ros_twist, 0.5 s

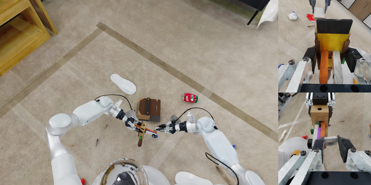R 380 -172 362, 7 88 -46, 79 -33 -51, 24. L 374 -79 340, -51 -82 -27, -79 32 53, 44. Camera 80 -30 1531, 43 -2 -90, -1 -100 2

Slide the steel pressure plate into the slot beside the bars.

right_twist: {linear: {x: 0.028, y: -0.006, z: 0.052}, angular: {x: 0.00, y: 0.00, z: -0.01}}
right_gripper: {position: 0.000}
left_twist: {linear: {x: 0.001, y: -0.002, z: 0.003}, angular: {x: 0.00, y: 0.00, z: 0.00}}
left_gripper: {position: 0.000}
